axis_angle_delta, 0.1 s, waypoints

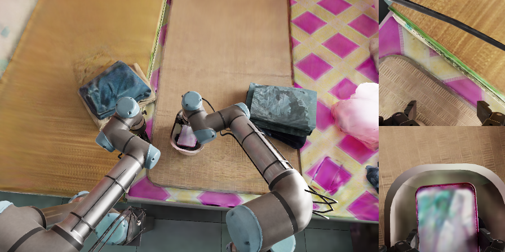R 471 44 132, 0 0 -100, -21 -98 0, 86. L 406 264 179, 0 0 -100, 81 58 0, 87. Camera 70 29 1253, 34 2 -94, 6 -100 0

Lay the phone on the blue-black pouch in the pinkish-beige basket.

right position: 0.0 0.0 -0.6; rotation: 0.04 0.18 -0.98 0.8; gripper: 4.6
left position: -0.1 0.0 -0.1; rotation: -0.43 -0.41 0.80 0.3; gripper: 8.8
